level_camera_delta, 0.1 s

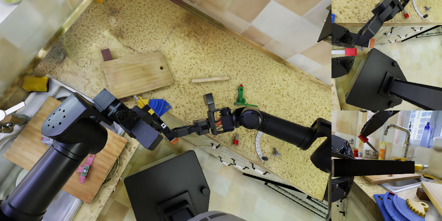R 111 694 39, -96 16 -23, 11 97 22, 32. L 56 617 27, 52 81 -27, -62 15 -77, 15. Camera 799, 14 97 19, 99 -14 0

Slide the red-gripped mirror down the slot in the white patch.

R500500500500500500468 L512495498500503498485
